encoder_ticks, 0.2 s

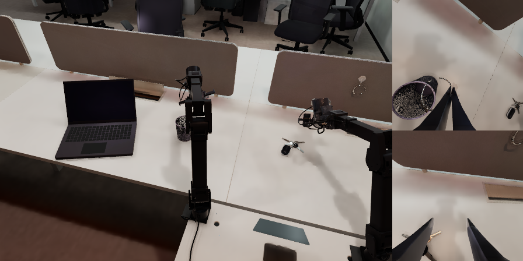R joints 27 119 99 -23 26 14, 539 -113 119, 75 -9 -66, -1 -99 12, 58. L joints 20 111 106 -56 8 -14, 463 438 157, 46 1 -89, 46 -85 23, 1. Camera -523 171 939, 71 20 -68, 27 -96 0
2352,3406,3172,1781,2339,2207,58,2272,3314,3257,1408,2144,1892,1

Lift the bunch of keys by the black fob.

2390,3438,3236,1636,2344,2323,58,2296,3337,3306,1329,2169,1881,0
